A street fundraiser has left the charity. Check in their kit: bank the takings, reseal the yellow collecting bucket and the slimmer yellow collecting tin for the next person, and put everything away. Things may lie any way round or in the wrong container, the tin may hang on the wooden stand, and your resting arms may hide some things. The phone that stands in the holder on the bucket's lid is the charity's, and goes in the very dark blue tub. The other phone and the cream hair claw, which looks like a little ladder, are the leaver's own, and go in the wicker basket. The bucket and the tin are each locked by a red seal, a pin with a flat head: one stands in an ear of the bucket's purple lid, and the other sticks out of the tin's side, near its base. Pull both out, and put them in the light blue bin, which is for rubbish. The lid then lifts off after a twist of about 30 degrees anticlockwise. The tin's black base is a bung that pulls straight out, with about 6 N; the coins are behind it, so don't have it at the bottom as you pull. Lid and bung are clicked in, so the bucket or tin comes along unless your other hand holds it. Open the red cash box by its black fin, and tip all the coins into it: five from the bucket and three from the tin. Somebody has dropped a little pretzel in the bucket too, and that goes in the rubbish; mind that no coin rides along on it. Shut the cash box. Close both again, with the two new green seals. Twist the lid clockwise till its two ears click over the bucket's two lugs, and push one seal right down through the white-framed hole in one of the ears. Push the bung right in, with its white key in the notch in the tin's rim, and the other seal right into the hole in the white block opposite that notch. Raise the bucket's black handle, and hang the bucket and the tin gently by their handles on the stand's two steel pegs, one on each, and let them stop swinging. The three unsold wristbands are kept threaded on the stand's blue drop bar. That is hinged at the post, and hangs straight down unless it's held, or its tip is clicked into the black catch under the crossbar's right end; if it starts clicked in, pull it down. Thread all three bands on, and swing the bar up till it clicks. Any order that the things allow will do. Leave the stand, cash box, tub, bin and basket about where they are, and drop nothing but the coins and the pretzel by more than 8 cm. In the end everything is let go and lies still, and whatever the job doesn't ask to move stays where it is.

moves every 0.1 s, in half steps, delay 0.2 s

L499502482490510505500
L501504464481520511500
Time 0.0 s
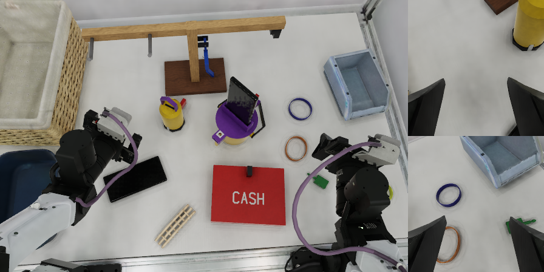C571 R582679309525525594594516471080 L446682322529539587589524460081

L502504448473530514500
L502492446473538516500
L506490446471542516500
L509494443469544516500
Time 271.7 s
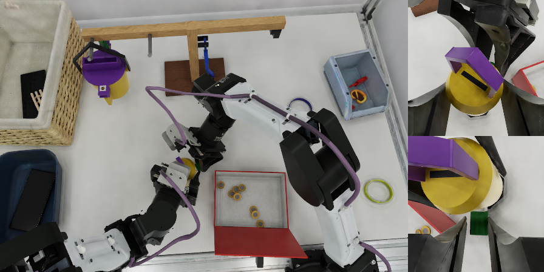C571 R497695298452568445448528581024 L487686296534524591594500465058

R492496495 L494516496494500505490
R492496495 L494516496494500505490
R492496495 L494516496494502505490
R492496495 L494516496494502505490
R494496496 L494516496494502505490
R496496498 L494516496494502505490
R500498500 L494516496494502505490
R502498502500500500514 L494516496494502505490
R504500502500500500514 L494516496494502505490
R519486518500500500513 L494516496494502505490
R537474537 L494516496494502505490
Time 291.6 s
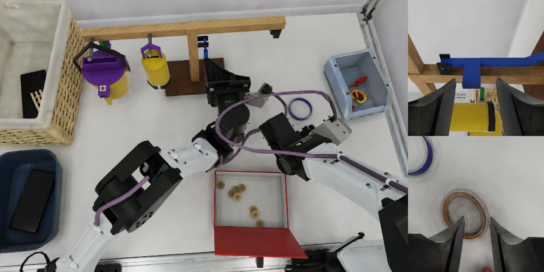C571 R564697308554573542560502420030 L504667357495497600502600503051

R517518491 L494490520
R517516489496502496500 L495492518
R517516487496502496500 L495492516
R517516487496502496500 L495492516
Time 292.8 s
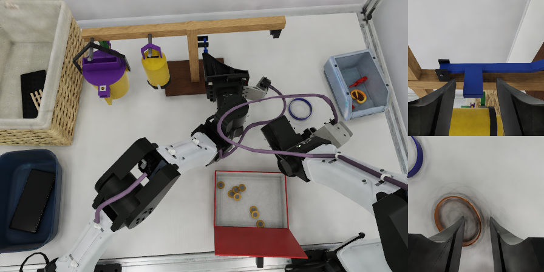C571 R566700307555573541558502419030 L503666360494498600503600503051

L502496498
L502498498
hold
hold
hold
L502496498
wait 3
R500500498500500500470 L500498500502500500460
R500500498500500500470 L500498500502500500460
R500500498500500500482 L500496500502500500461
L500502500500502502477
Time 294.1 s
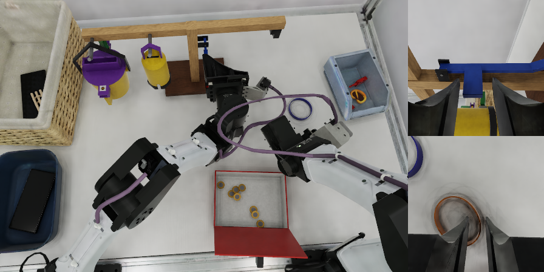C571 R566700307555573541558501419012 L503666360494497600503600503032

L500502500500502502477
L500502498500502502477
R500470502 L506500498501502488490
R500440504502500502496 L510500499502502476490
R500428506 L510498501502502472490
R489426537513492515496 L512496503501500458490
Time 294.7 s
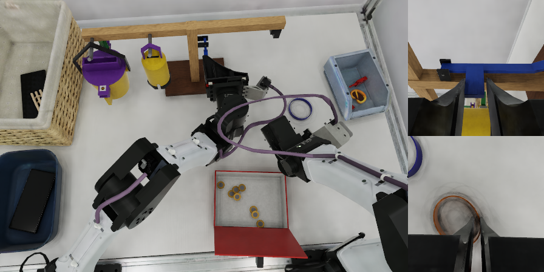C571 R566700306556573540558500419005 L503666360494497600504600503024

R483438561518484526496 L514496501502500450490
R478456574521478536496 L518494501503500442490
R463464587527470544496 L518492501503500440490
R450470594530466549496 L516490501503500438490
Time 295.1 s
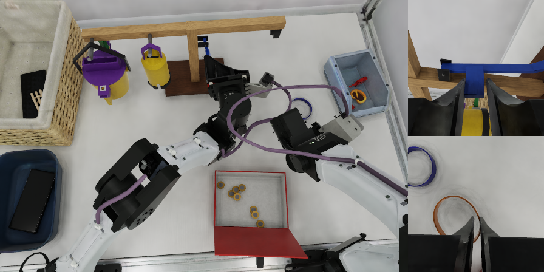C571 R568691310553573544559506420004 L505665360494496600519598505025

R446472596532462549496 L516490501503502438490
R442468602534460551496 L516488501501502438490
R441462606538460551496 L516488501501502438490
R439460607540460551496 L514486501499502436490
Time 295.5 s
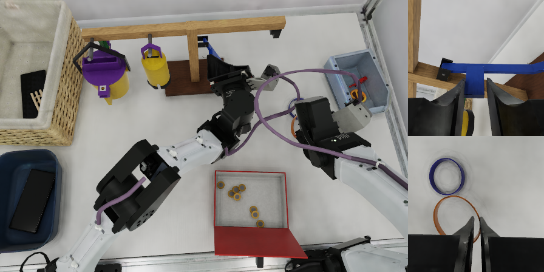C571 R567688320535575555563525426004 L507663360492495600543590508025

R437462605538458551496 L514484501499502436490
R438462603538458551496 L512484501499502436490
R438454603542458552496 L512484499499502438490
R437440609546458552496 L512484499499502438490
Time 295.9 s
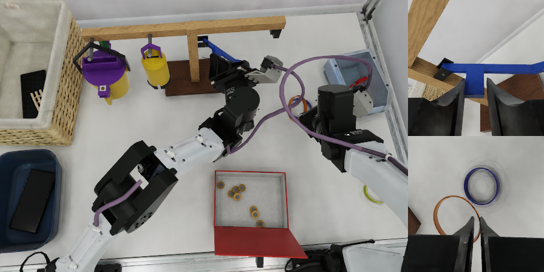C571 R565686330517573566563544436004 L508662361492494599563577510025

R435426615550458552496 L510482499499502438490
R436416619554458553496 L508482499499504438490
R438410619556458553496 L508482499499504438490
R446414592549464542496 L506488498498502454490
